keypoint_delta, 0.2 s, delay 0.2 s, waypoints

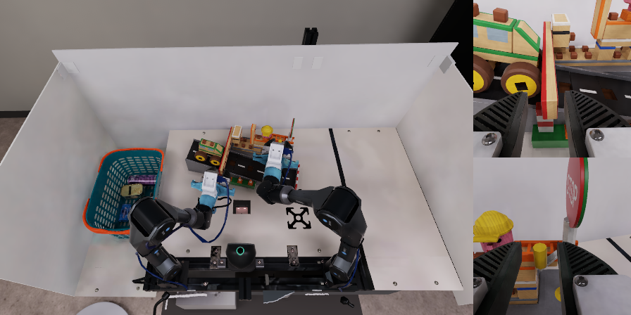R 148 829 618, 25 17 95, 97 -2 -25, 35. L -85 908 543, 22 27 94, 97 1 -24, 34. Camera 1006, -2 83 56, 100 2 0

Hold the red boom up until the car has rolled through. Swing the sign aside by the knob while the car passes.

R504501518500500500491502503 L503511514494498504503499500
